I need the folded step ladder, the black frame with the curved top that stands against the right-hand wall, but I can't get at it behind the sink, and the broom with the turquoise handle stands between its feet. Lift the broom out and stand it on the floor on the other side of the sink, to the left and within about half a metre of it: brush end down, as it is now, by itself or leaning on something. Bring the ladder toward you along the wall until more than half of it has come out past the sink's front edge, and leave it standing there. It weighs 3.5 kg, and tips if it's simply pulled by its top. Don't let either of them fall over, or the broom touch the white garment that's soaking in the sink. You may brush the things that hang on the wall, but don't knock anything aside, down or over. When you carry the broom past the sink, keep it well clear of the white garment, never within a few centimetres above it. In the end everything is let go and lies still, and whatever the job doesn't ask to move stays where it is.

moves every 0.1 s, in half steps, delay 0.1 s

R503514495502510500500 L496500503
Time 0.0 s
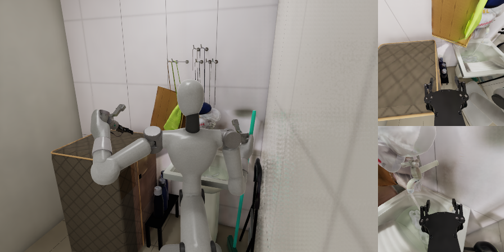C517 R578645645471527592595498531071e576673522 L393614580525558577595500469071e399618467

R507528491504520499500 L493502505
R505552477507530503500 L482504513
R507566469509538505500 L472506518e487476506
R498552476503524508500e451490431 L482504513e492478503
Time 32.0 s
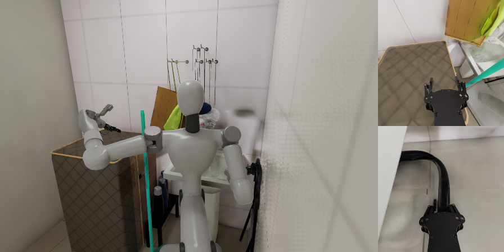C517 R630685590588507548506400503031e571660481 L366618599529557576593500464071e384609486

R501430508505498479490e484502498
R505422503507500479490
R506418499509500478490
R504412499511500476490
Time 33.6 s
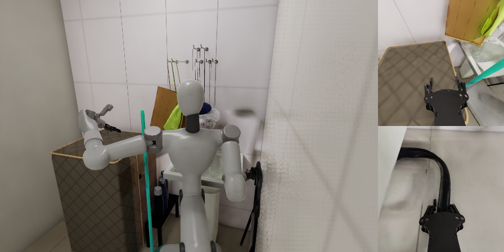C517 R624682569588504547501400507031e558646466 L366618599529557576593500464071e384609486

R484430450511496480490
R484432446509498482490e497438466
R484436448510498484490e512438470
R483436456507496483490
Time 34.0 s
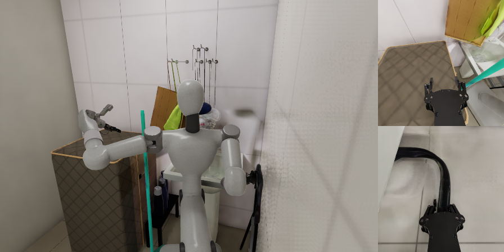C517 R620681556589503546500400506031e555635459 L366618599529557576593500464071e384609486

R486436460509496482490
R488438459509498482490e509450482
R488442463507498483490e522454487
R488448472506494485490
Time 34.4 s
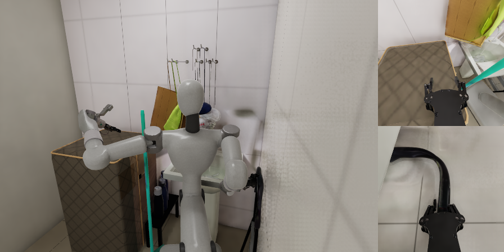C517 R616680542589502546499400506031e555623455 L366618599529557576593500464071e384609486

R490450473508494485490
R490450475508496485490
R491450481508496485490e516474496
R494452485508496485490e521478495
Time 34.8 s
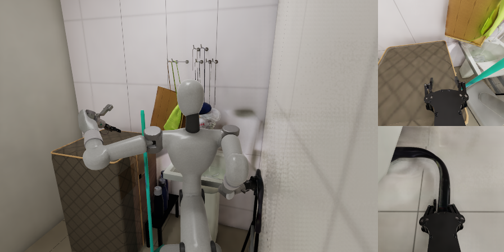C517 R613679534589502546499400506031e555616453 L366618599529557576593500464071e384609486

R493454495508494485490
R495454495508496487490
R497460496508496487490
R498468500508496487490
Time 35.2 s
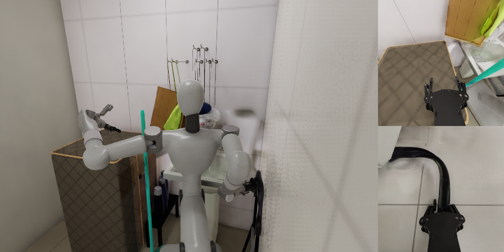C517 R611679529588502547499400506031e557613452 L366618599529557576593500464071e384609486

R499474504508496485490
R501476510508498485490
R502478514508498487490
R505476517510496486490e509520503
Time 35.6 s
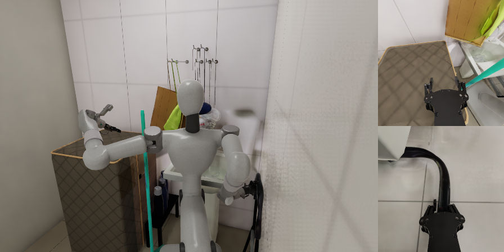C517 R611683527588502547499400507031e556614453 L366618599529557576593500464071e384609486

R505476517510496484490e511520504
R505474519510494484490
R505472517508496487490
R504476514506498489490
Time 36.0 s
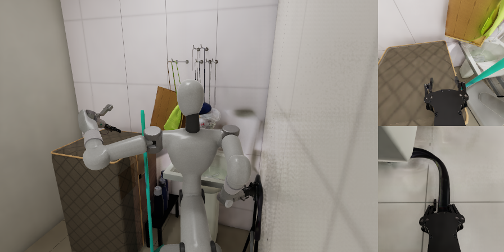C517 R611685527588500547497400505030e557618453 L366618599529557576593500464071e384609486

R502480512506498489490
R501484506505498491490
R501484504505496493490
R498488502505496493490
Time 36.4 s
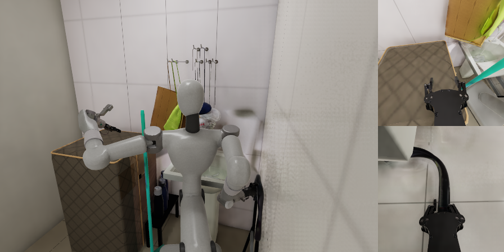C517 R611685527588497547494400504030e557620454 L366618599529557576593500464071e384609486

R498492502503498493490
R501492504
R501490504
R500490502
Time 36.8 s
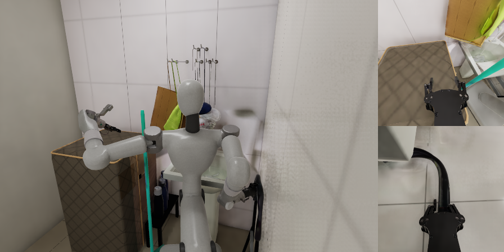C517 R611685527588495548493400503030e556620454 L366618599529557576593500464071e384609486

R500490502
R500500500500500500490
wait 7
R500500500500500500534
R500500500500500500534
R500502500500500500529
R500502500500500500509
hold
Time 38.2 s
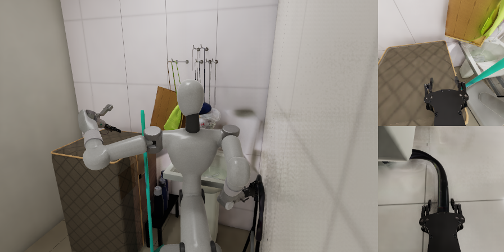C517 R611685527588495548492400502062e557620454 L366618599529557576593500464071e384609486

hold
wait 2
R481498509
R466498515
R464496516
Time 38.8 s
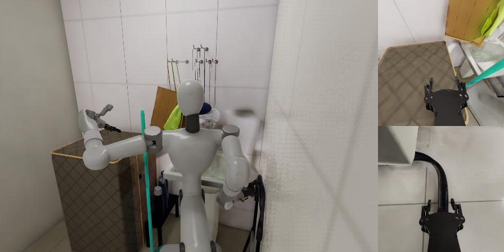C517 R610685528587494548492400503063e556621454 L366618599529557576593500464071e384609486

R479496509
R483498507
R481496507
R481498507
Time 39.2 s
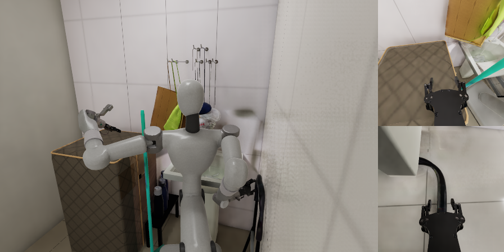C517 R604684530587495548492400503063e553622454 L366618599529557576593500464071e384609486

R485498506
R487498506
R487496506
R487496506
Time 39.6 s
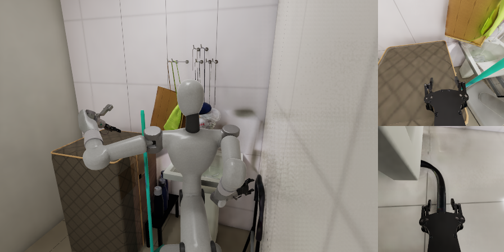C517 R601684532587495548492400503063e552622455 L366618599529557576593500464071e384609486

R489498506
R492498503
hold
hold
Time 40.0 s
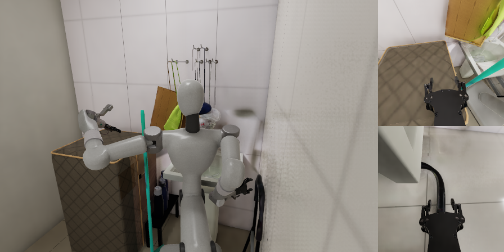C517 R599684533588495548492400503063e550623455 L366618599529557576593500464071e384609486

hold
hold
hold
hold
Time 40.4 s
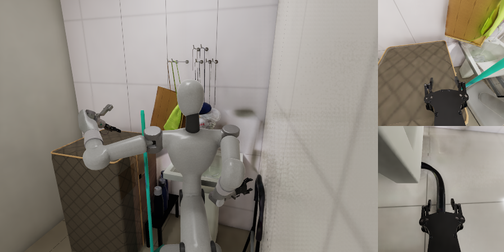C517 R599684532588495548492400503063e550623455 L366618599529557576593500464071e384609486

hold
hold
hold
hold
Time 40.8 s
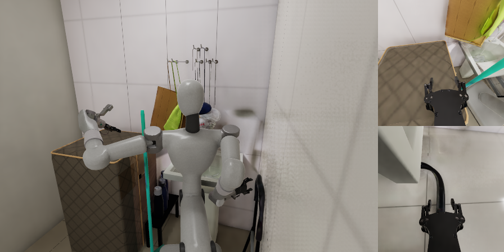C517 R599684533588495548492400502063e550623455 L366618599529557576593500464071e384609486

hold
hold
hold
hold
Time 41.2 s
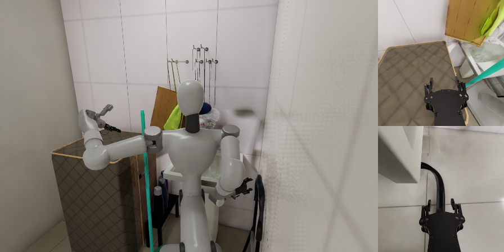C517 R599684533588495548492400502063e550623455 L366618599529557576593500464071e384609486

done
